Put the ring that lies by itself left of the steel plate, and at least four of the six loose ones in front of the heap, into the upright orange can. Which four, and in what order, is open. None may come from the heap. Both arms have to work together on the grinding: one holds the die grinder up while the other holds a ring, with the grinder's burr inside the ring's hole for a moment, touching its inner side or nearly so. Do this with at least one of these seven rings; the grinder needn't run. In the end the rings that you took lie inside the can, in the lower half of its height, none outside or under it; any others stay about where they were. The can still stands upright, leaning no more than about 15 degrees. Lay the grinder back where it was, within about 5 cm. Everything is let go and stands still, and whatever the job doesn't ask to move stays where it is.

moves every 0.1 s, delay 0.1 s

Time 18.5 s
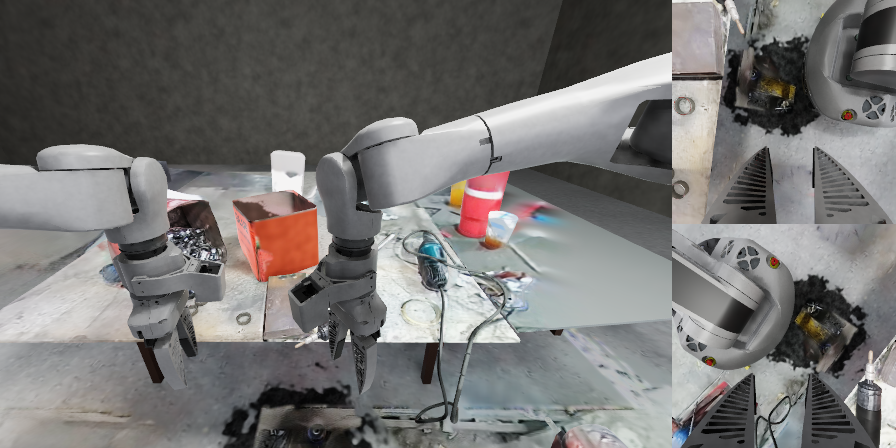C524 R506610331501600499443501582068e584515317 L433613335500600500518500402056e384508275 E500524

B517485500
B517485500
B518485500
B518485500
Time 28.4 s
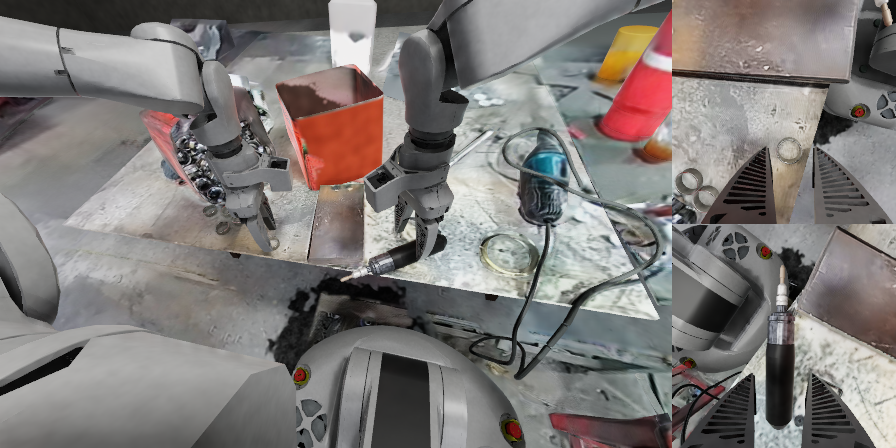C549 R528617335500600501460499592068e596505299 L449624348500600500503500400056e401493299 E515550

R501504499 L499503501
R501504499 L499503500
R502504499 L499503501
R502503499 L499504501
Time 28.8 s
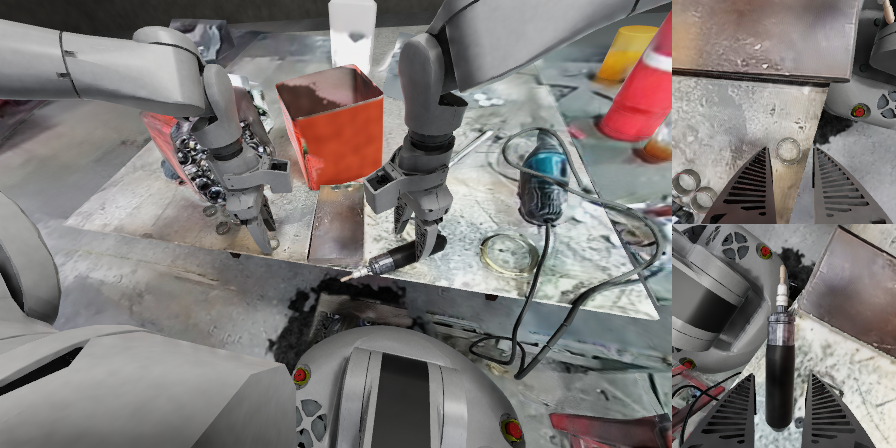C549 R528618334500600501460499592068e596505299 L449625348500600500503500400056e401494299 E515550

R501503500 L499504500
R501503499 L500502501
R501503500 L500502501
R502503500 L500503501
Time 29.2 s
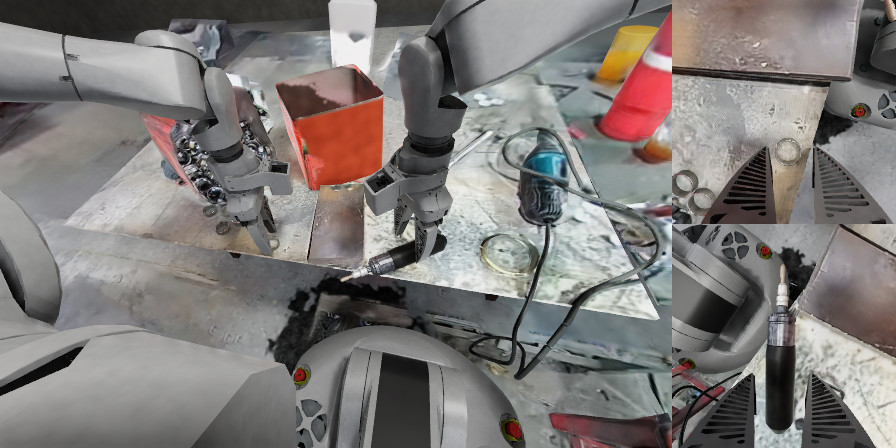C549 R527619334500600500460500592068e596506299 L449626348500600500504500400056e401494300 E515550

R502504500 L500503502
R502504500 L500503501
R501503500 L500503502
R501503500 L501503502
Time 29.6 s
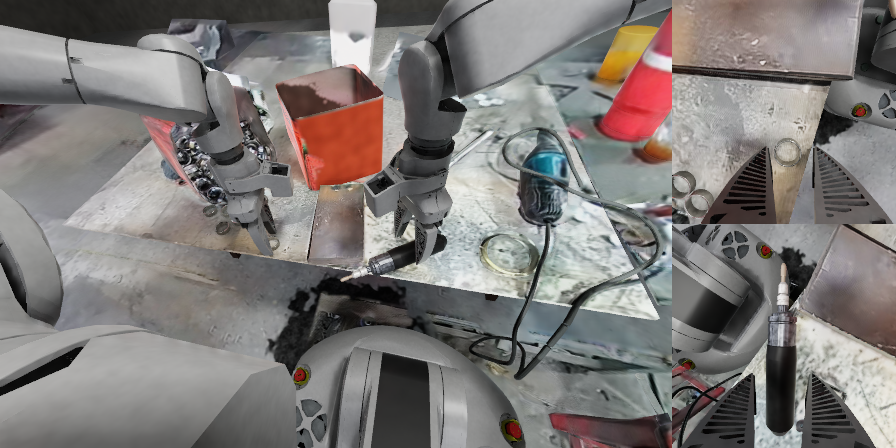C549 R528620334500600500460500592068e596506299 L448627348500600500504500400056e401494300 E515550

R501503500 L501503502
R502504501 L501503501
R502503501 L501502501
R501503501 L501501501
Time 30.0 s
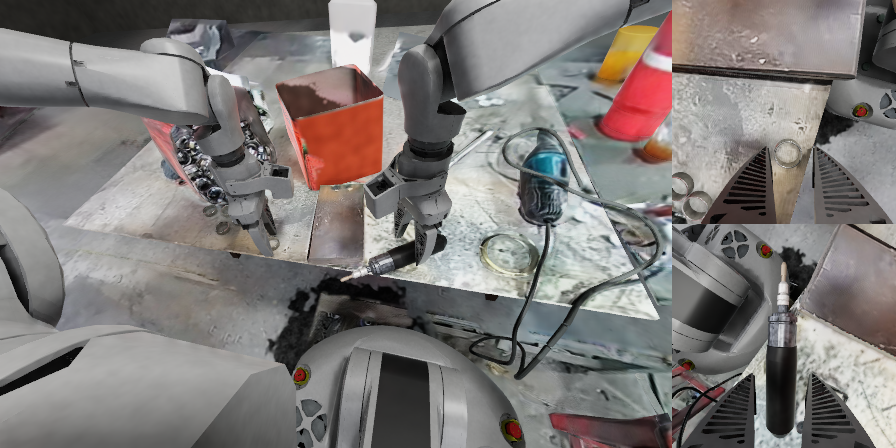C549 R528621334500600500460500592068e596507299 L448628348500600500504500400056e401495301 E515550

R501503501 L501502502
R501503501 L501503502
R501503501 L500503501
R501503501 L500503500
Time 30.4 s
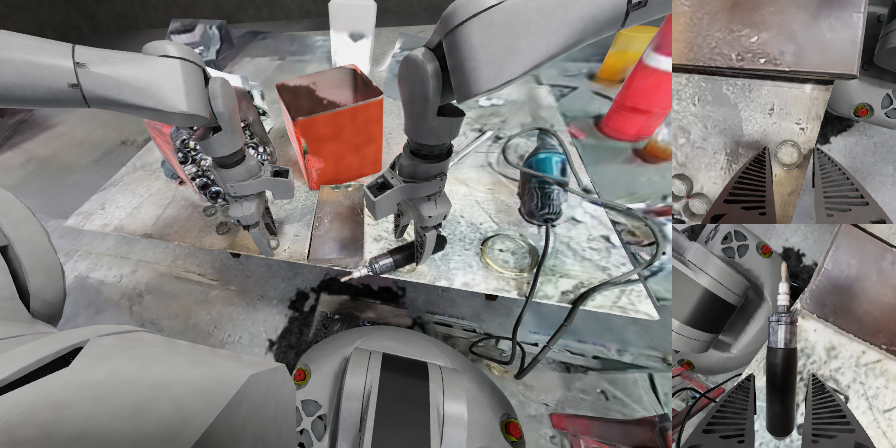C549 R527621334500600500460500592068e596507299 L449629348500600500503500400056e401495301 E515550

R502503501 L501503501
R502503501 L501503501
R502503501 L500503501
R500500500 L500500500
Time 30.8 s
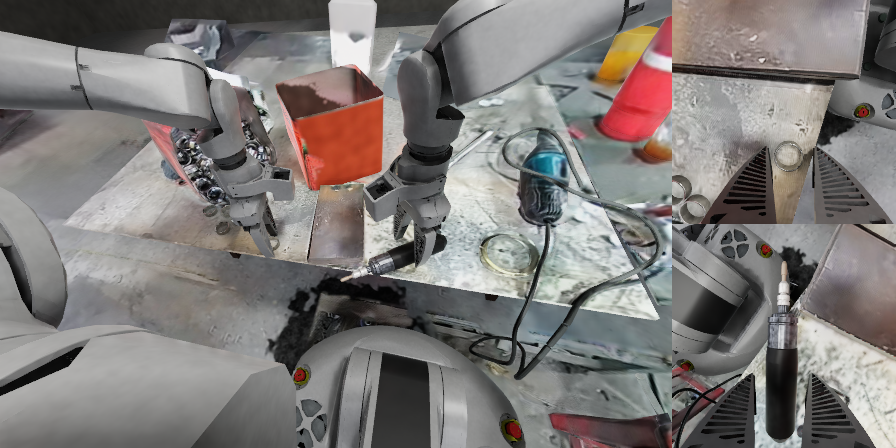C549 R527622334500600500460500592068e596508299 L449629348500600500503500400056e402496301 E515550

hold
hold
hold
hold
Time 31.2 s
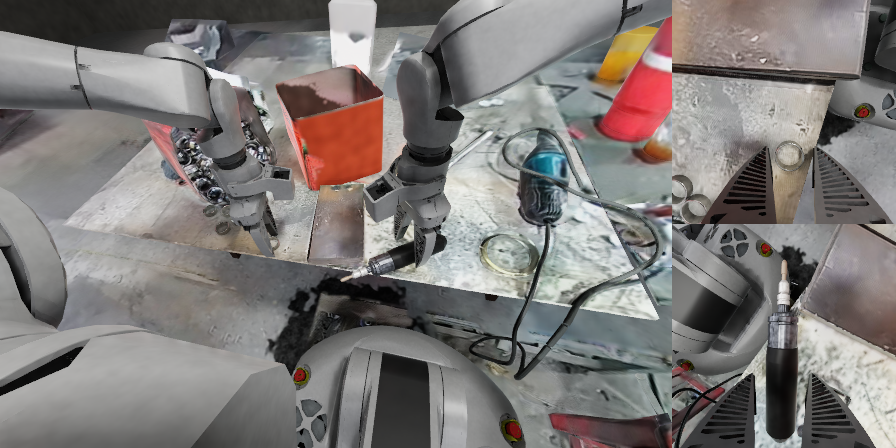C548 R527622334500600500461500592068e596508300 L449629348500600500504500400055e401496301 E515550

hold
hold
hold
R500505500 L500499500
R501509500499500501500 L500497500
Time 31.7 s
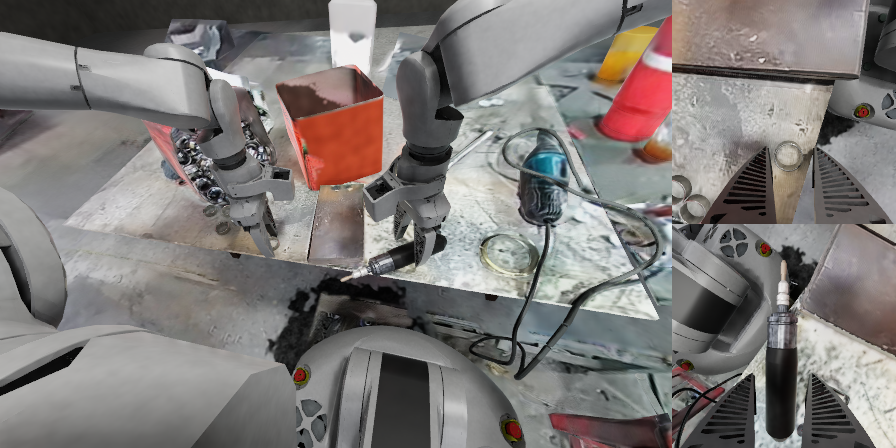C548 R527622334500600501461500592068e596508300 L449629348500600500503500400055e401496301 E515550

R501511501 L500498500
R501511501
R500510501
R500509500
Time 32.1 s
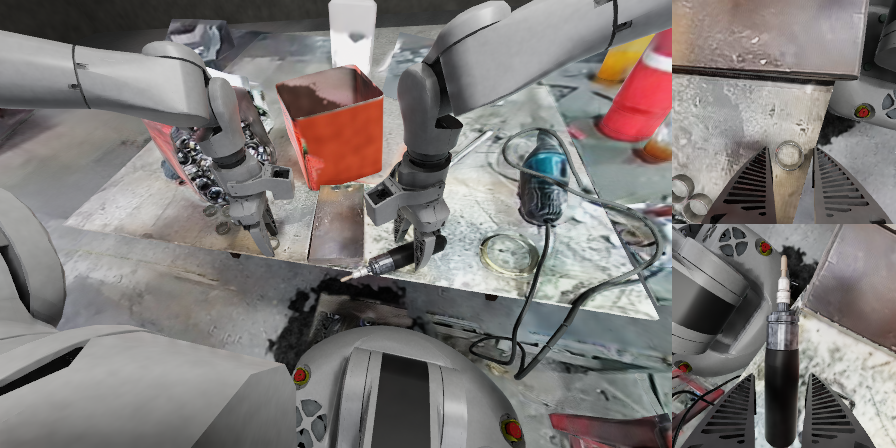C548 R528626334500600500461500592068e596510300 L449629349500600500503500400055e401495301 E515550

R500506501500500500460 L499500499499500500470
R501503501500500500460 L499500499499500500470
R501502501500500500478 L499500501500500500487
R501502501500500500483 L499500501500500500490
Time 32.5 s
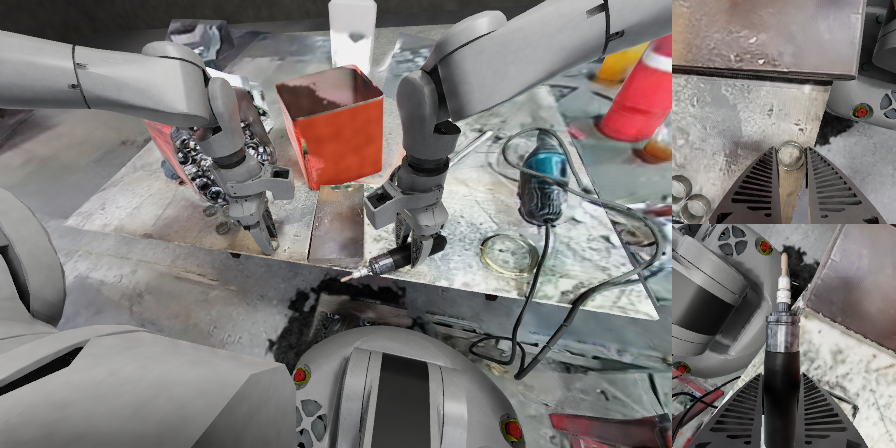C548 R527627334500600500461500592046e596511300 L449629348500600500503500400037e401495301 E515550

R501502501500500500483 L500500500500500500490
R501502501500500500483 L500500500500500500490
R501497501 L500491500
R501492501 L500481500
R502481501 L504463501501500499490
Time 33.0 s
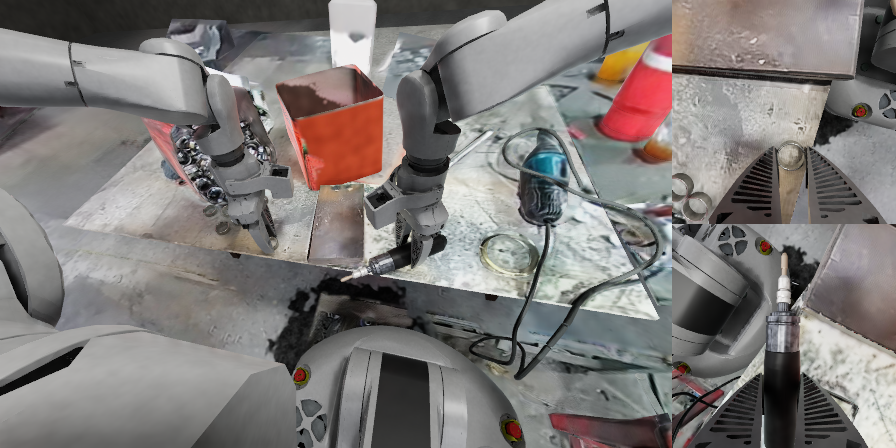C548 R528627334500600500461500592046e596510300 L449627348501600499503499400037e401494300 E515550

R501472501500501502490 L507450501501500497490
R502467502500503504490 L517443503501501494490
R504467502499504506490 L526443504501502491490
R506466503499506509490 L535446502501503487490
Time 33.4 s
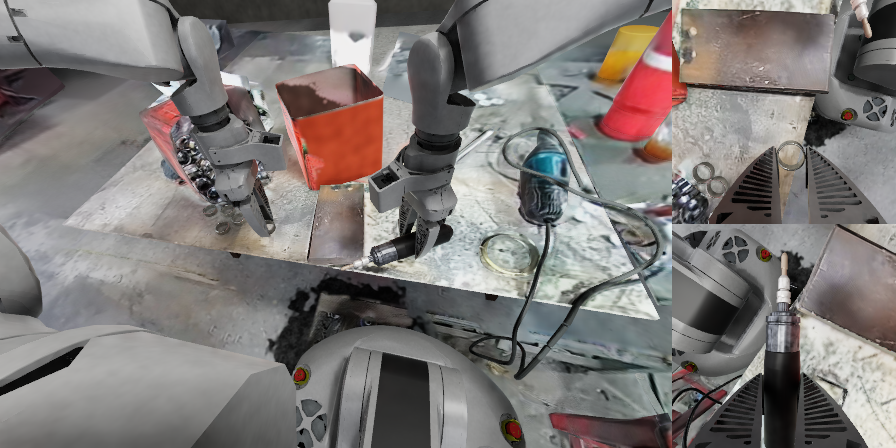C549 R529618335497600499464500593046e600507297 L454610348506600498501498400037e399490295 E515550

R508466504499507511490 L538449501500502485490
R510466505498508512490 L541451500500502485490e497490484
R511465505498509513490 L540453499500503485490e500487487
R511465505498510514490 L538452501501503486490
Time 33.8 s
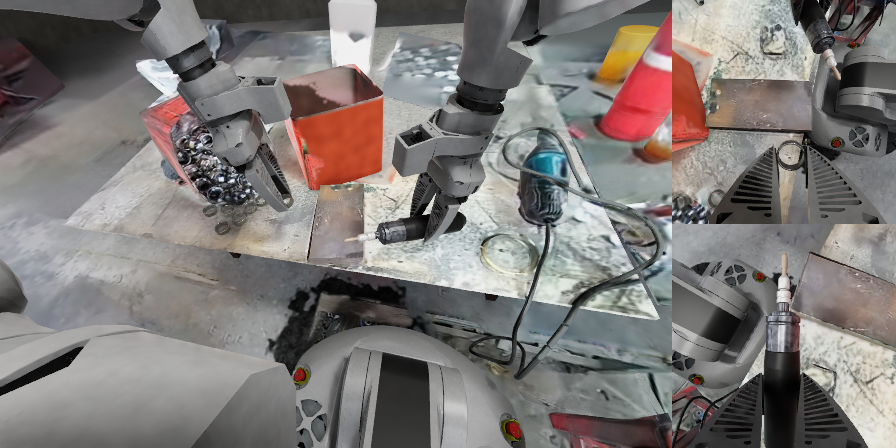C549 R533606336483598497474498596046e612505289 L469590347525597496497497400037e397487288 E515550

R511465505499510514490 L538452500500503486490
R510465504498509514490 L539454498500503485490
R510464505498509514490 L539456497499503485490
R511464507499510514490 L539455497499503485490e506486496
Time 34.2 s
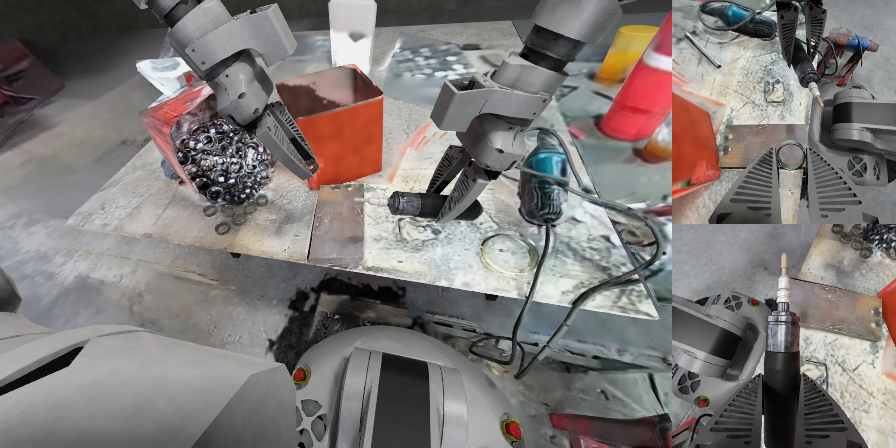C549 R538593337465594497487498599046e623507277 L485571347544590495493498400037e397485285 E515550

R512464507499510514490 L538456497499503486490e509483497
R511464506499509514490 L538452502501502486490
R511464506499509515490 L539453500500502486490
R511464505499509514490e512503474 L537458499499502486490
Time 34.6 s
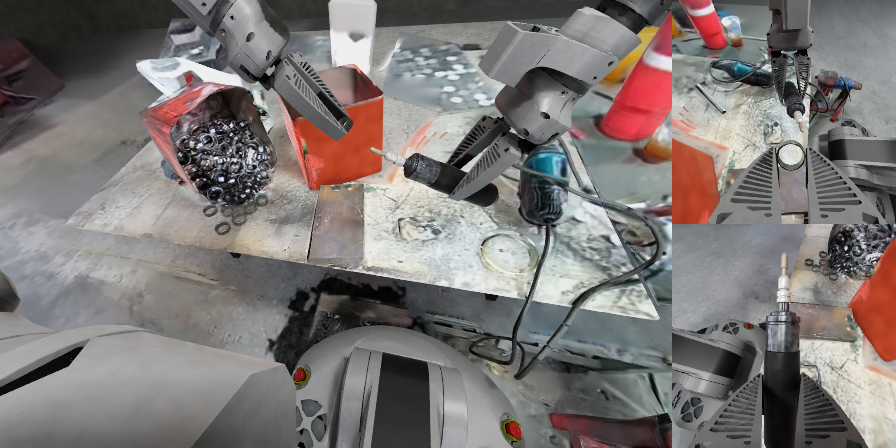C549 R542581338448586501500499600046e630510267 L501552345562578492488499401037e399480285 E515550

R511465506499509513490e510502476 L536460499499503486490
R509471505500507510490 L527470499499502490490e508491503
R506479504500505508490 L519479500500501493490e507490501
R502487502500502505490 L509488501501500497490
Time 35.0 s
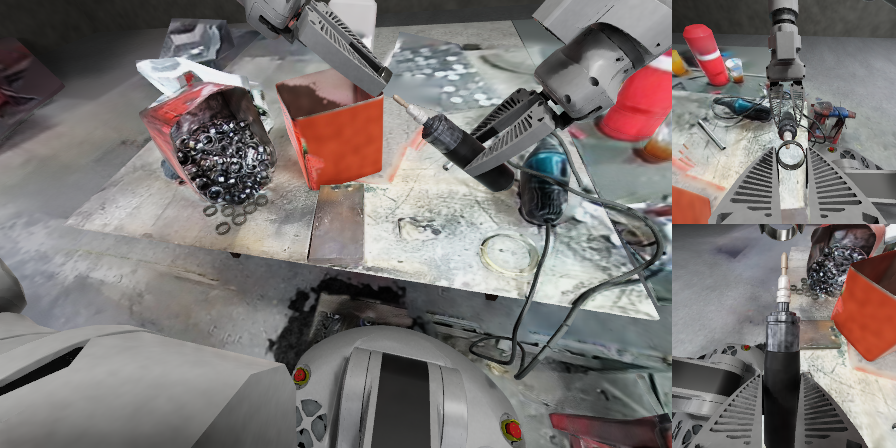C549 R546570340437577506511502599046e634512259 L513538344573567488485499401037e401478286 E515550

R500492501 L503495501
R498495500
R498495500
R498495500
R498496500
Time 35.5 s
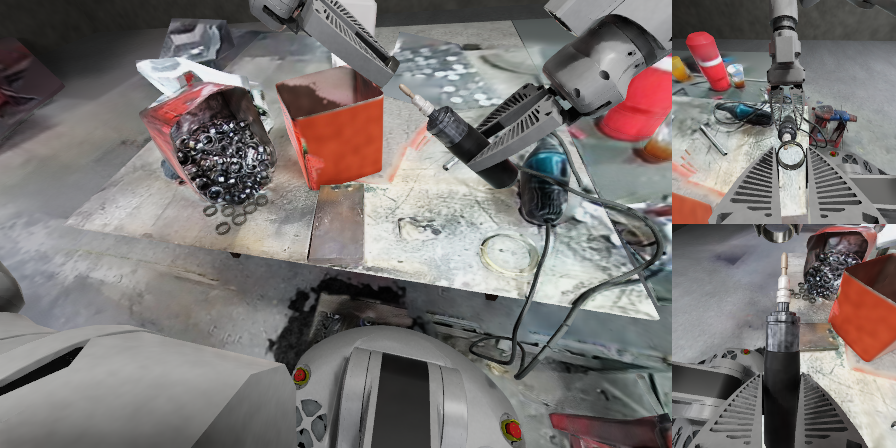C549 R547569340435576506513503599046e634513258 L515536345575566489485500401037e402477286 E515550

R499497501
R499498501
hold
hold
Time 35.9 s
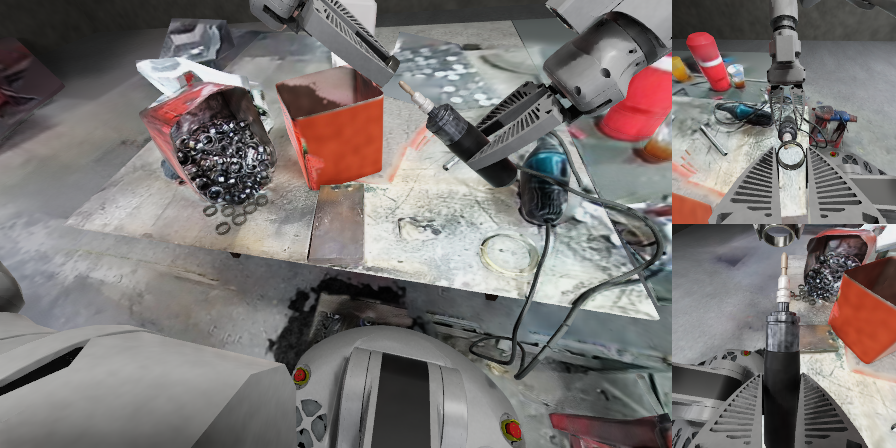C549 R547568340434575506512503599046e634513258 L515536345575566489485500401037e402477286 E515550

hold
R498498498
R496496496
R496498496
R497499497
R497499497
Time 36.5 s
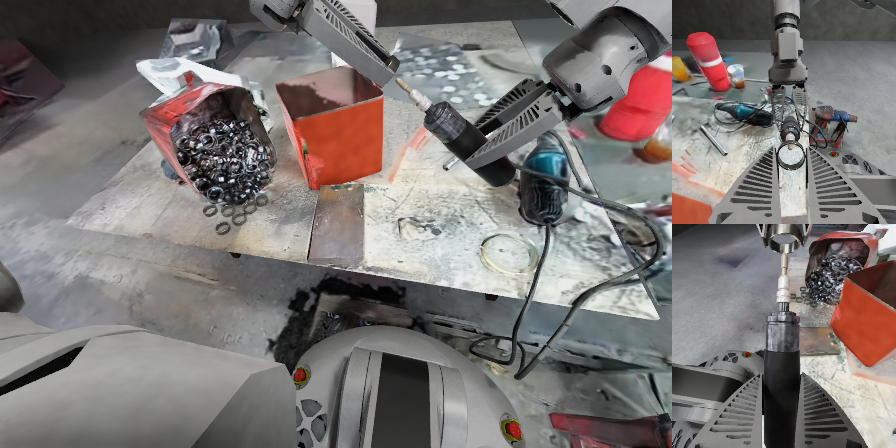C549 R545567339434575506512502599046e634512258 L515536345575566489485500401037e402477286 E515550

R497498497
R497498497
R496498497
R496498497e499491498
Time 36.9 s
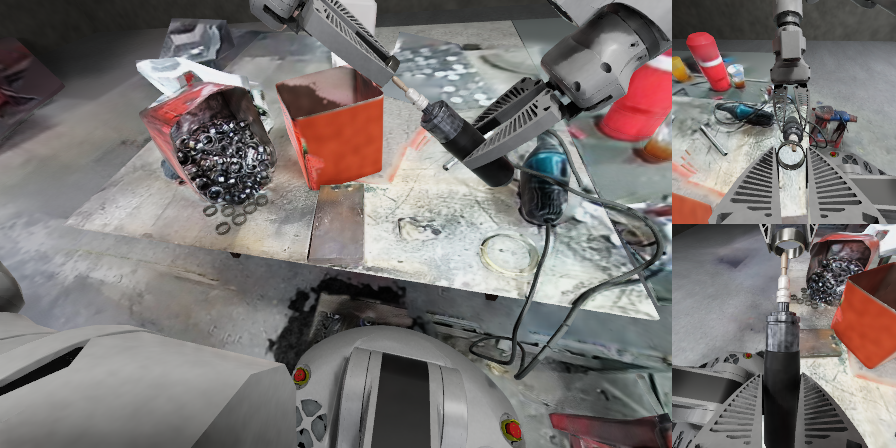C549 R544565338434575506512502599046e634512257 L515536345575566489485500401037e402477286 E515550

R496498498e499491499
R496496499
R496497498
R497498498
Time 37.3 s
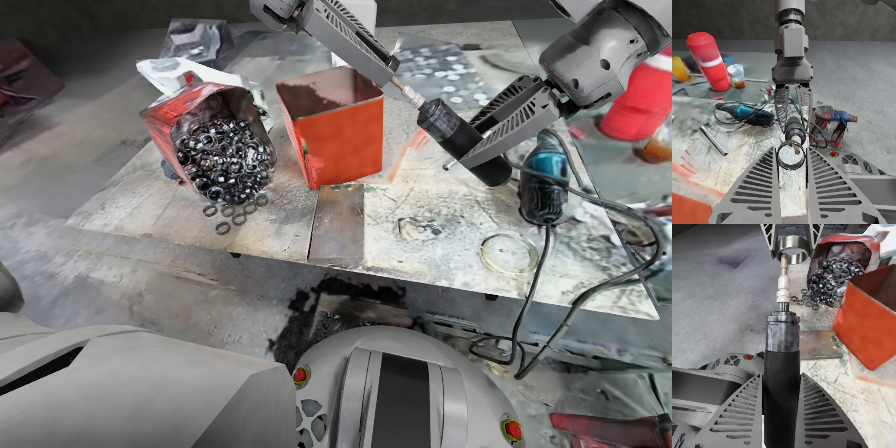C549 R542564337434575506512502599046e634510257 L515536345575566489485500401037e402477286 E515550

R498499498
R498499498
R497499498
R498500498
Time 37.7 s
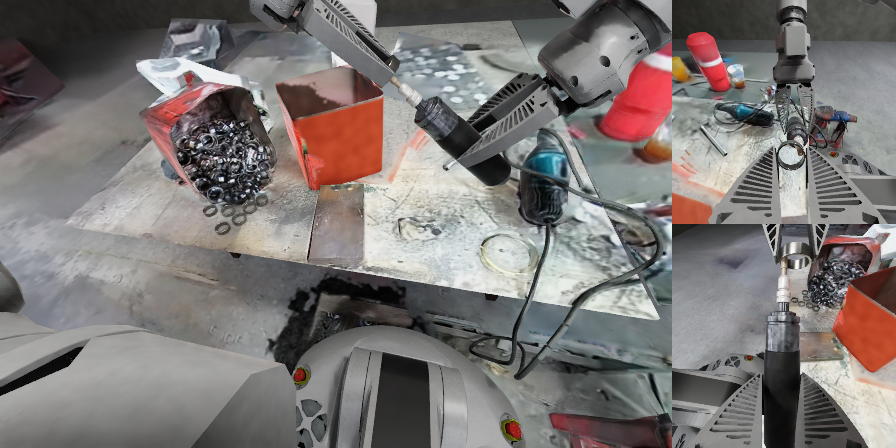C549 R541563336434575506512502599046e634509257 L515536345575565489485500401037e402477286 E515550

R499501498
R500501498
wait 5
L501500500
L502501500
L502502500
L503502500
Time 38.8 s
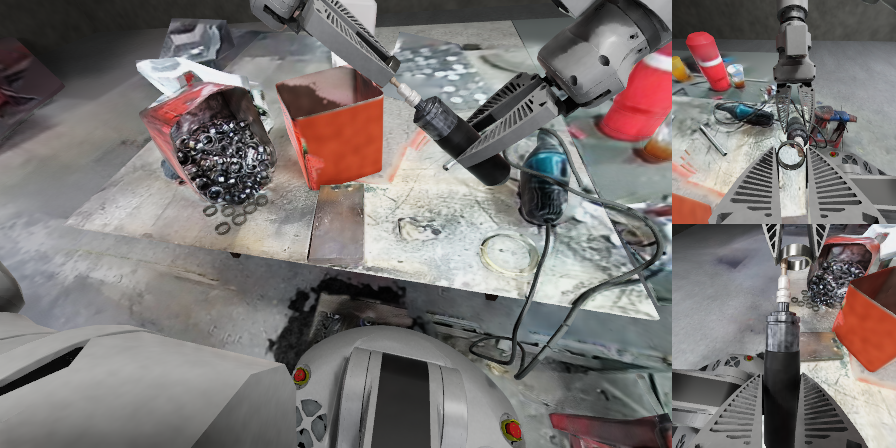C549 R541563336434575507513502599046e634509257 L515536345575566488485500401037e402477286 E515550

L502500500
L500499500
L497497500
L495495500
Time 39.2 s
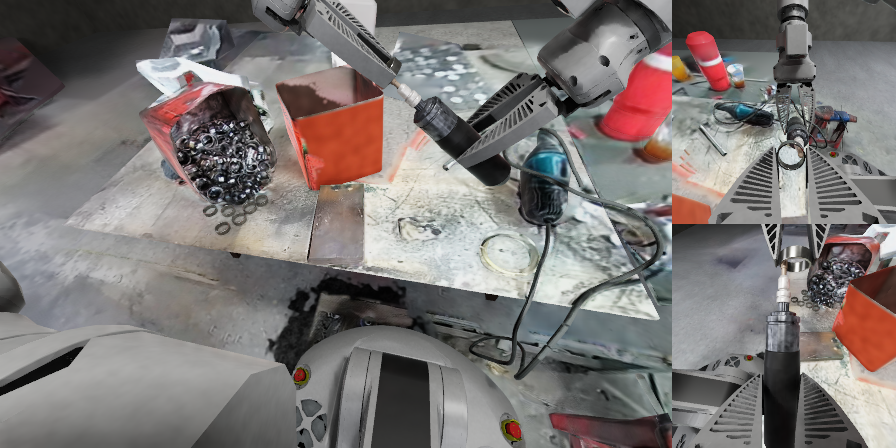C549 R541563336434575507513502599046e634509257 L515537344575566488485500401037e402477286 E515550

L492492501e501496495
L490492501e501496494
L492486504500498500490
L493485506499496500490
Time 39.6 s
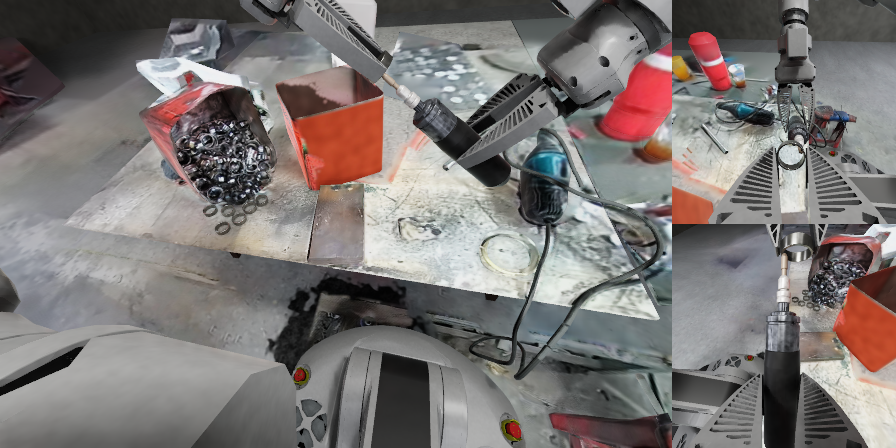C549 R541563336434575506512503599046e634509257 L512534345575566489486500401037e402476284 E515550

L497485512498490502490
L501485517497487503490
L502488515498489502490
L501493511498492502490
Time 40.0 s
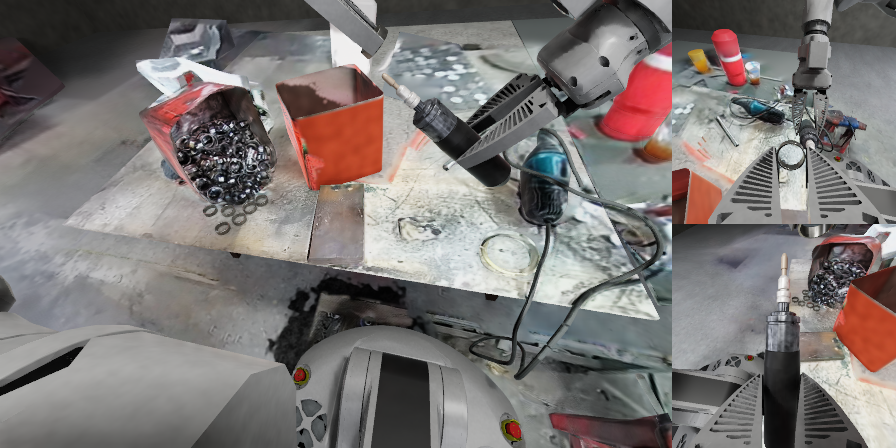C549 R541563336434575506512503599046e634509257 L512529351574567497499497400037e404472282 E515550

L501496505499496501490
L500498501
hold
hold
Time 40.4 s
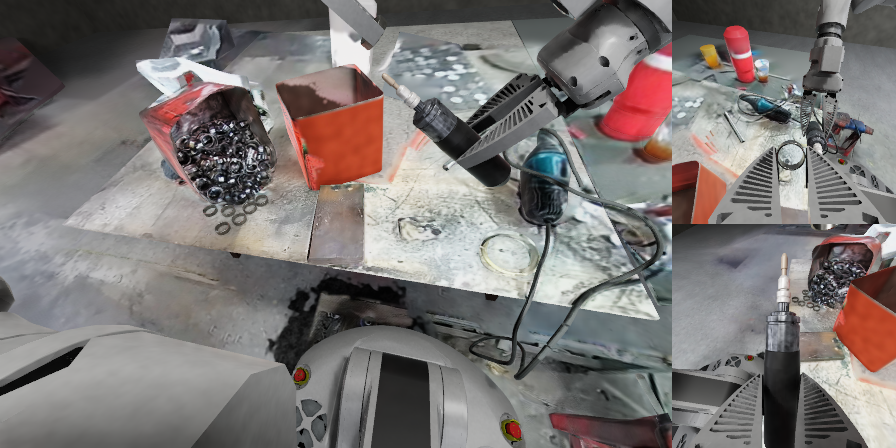C549 R541563336434575506512503599046e634509257 L512527353574568500505496400037e405470281 E515550

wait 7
L500501504e502499502
L497505519501498501490e506498508
L493511539502495503490e513496516
L489519558503494505490e520495526
L485529572504493507490e527497535
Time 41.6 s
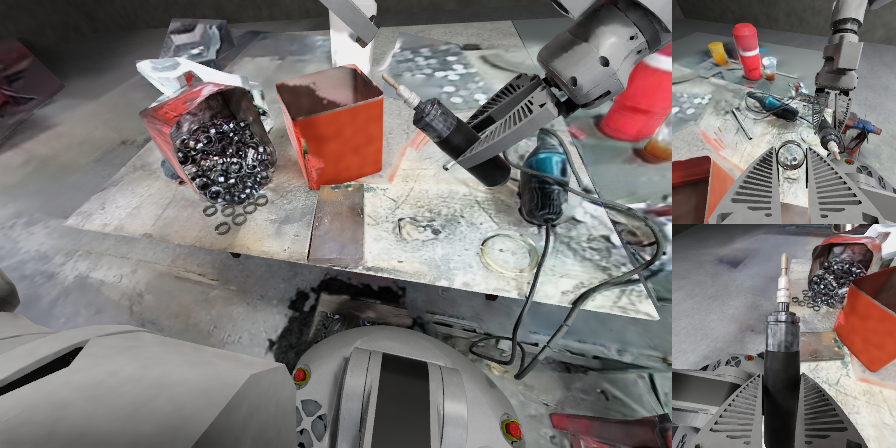C549 R541563336434575506512502599046e634509257 L510529363572569505509497400037e409469285 E515550

L483540580504492509490e533501542
L482549585504493511490e538507548
L483559585504494512490e543515553
L484571581504496513490e546524555
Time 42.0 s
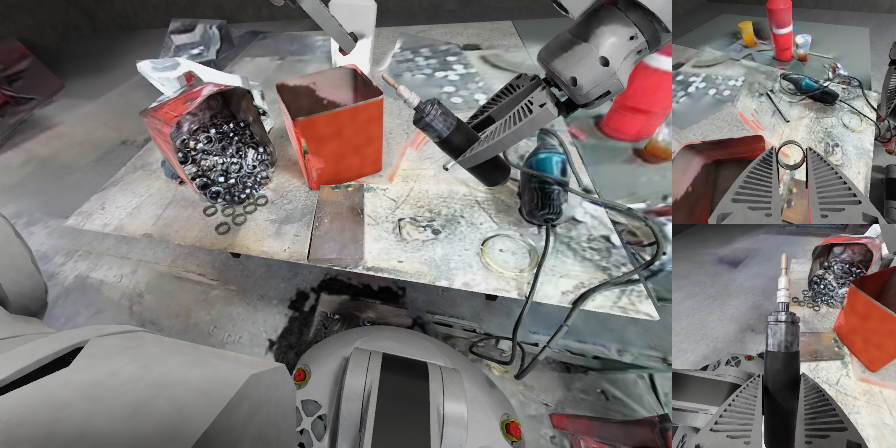C549 R541563336434575506512502599046e634509257 L503543395562577517519506402037e421471301 E515550

L487579574504498514490e548533554
L491585565504499513490e548542551
L495591554503500513490e547550546
L498592542502502512490e545555540
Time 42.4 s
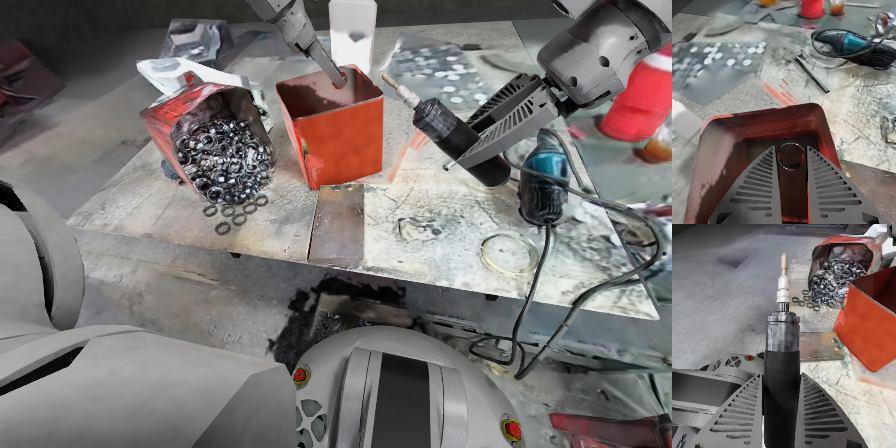C549 R541563336434575506512502599046e634509257 L498571424547585525521516404037e439483321 E515550

L501593529500503510490e543558532
L502589517500503509490e538557524
L503581507499503508490e531552516
L502567502499503507490e525545511
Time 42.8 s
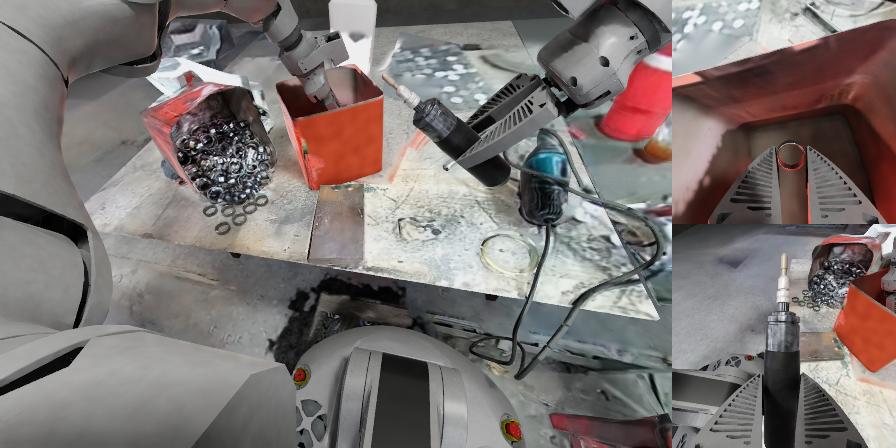C549 R541563336434575506512502599046e634509257 L498603436536590525516521404037e454503332 E515550

L501554497498502504490e519536506
L501535496499502503490e512522503
L500516497e505509501
L500505500
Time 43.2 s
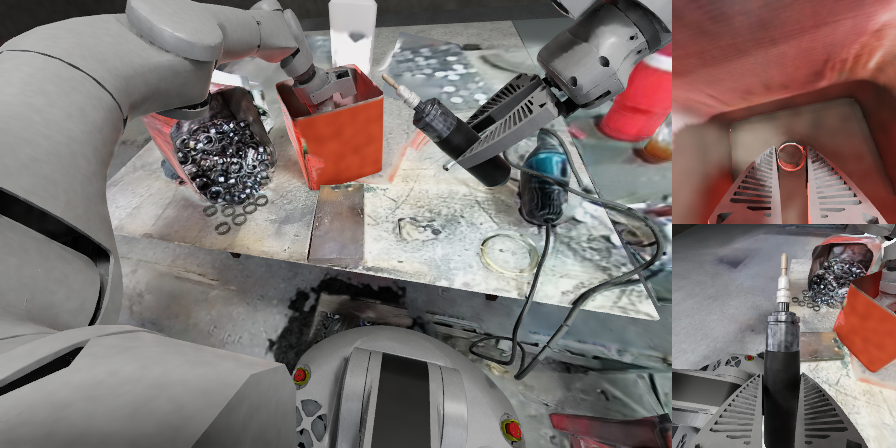C549 R541563336434575506512502599046e634509257 L498621436532592523513520403037e461515335 E515550

hold
hold
hold
hold
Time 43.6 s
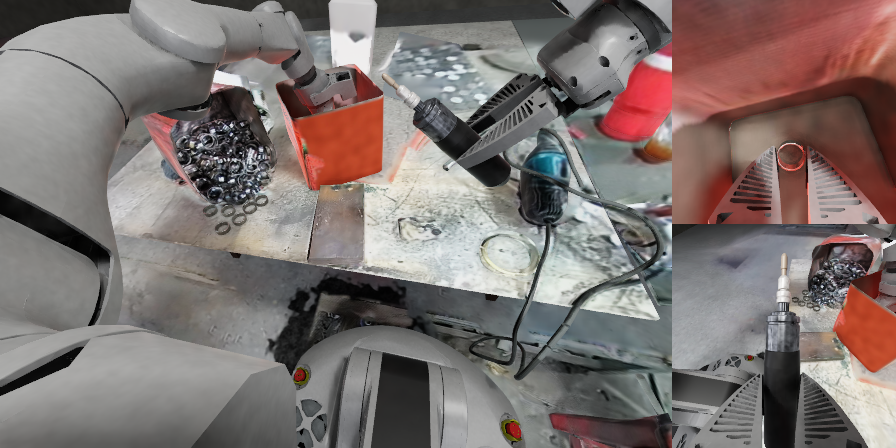C549 R541563336434575506512502599046e634509257 L498621436531592524513521403037e462515335 E515550

R499506500499500498490e498497505
R498522500499497492490e494494515
R499543500498494484490e487490529
R497560499497491478490e479488542
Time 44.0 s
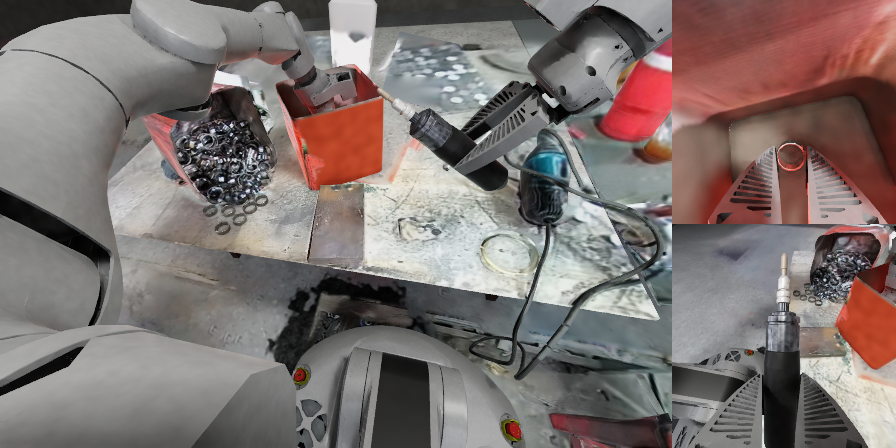C549 R540569336440580504510502600046e632507261 L498621436531592524512521403037e462516335 E515550

R495569497498487475490e471489551
R494573497500484474490e463494555
R490570497502481474490e456499555
R485564497503480476490e451504553
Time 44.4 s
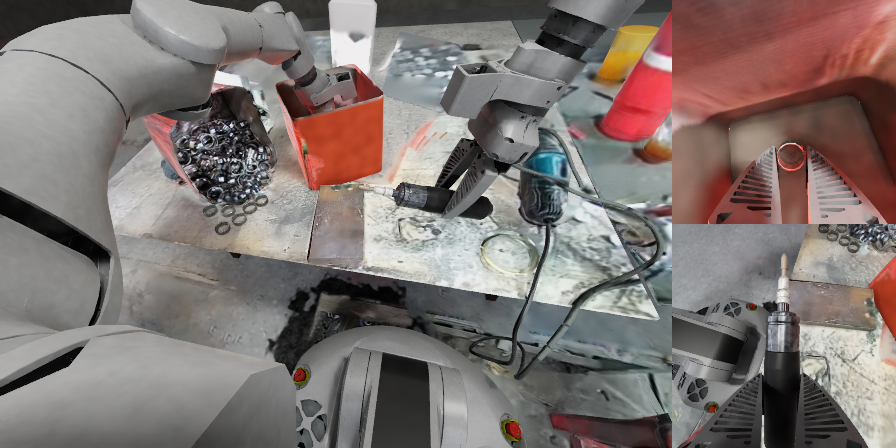C549 R539595336470595496492501600046e620504279 L498621436531592524512521403037e462516335 E515550

R480556496504480480490e450508546
R478546496505482485490e455511536
R479533496504485489490e463510526
R485520497503491493490e475508516
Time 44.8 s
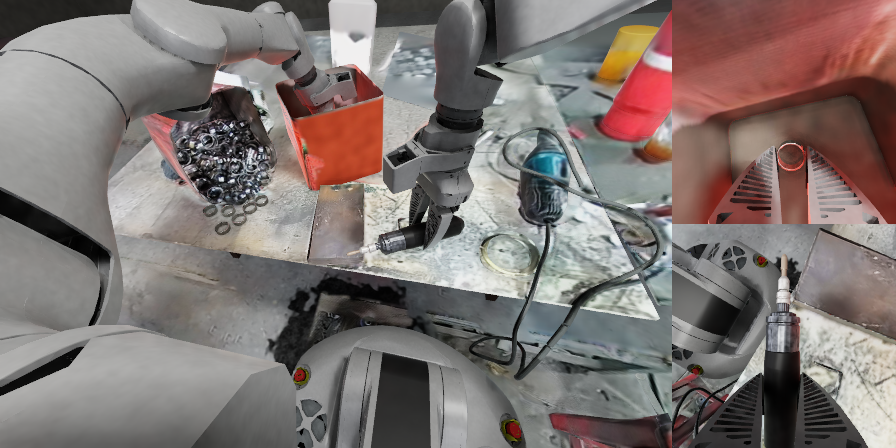C549 R532615336496600498467500594046e604506295 L498621436531592524512521403037e462516335 E515550

R493509499501496497490e489504507
R499503501
hold
hold
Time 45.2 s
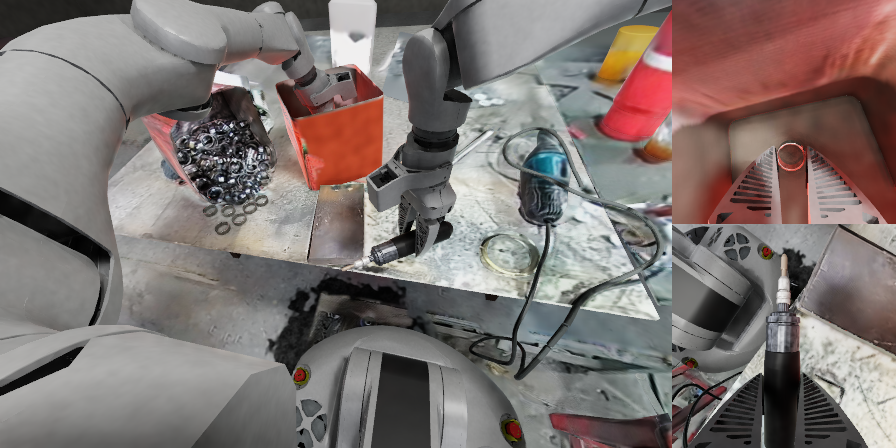C549 R529619335500600500461500592046e598508299 L498621436531592524512521403037e462516335 E515550

hold
R501506500 L500501500
R501511500 L500502500
R501514501 L500503500
R501514502 L500503500
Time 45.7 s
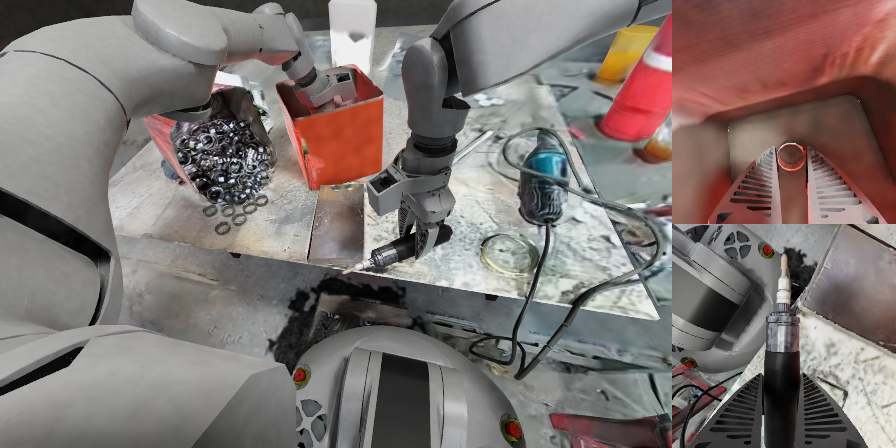C549 R529621335500600499461501592046e598509299 L498622436531592523512521403037e462516335 E515550

R501514501 L500502500
R501515501 L500502501
R501512501 L500503501
R501510501 L500503501
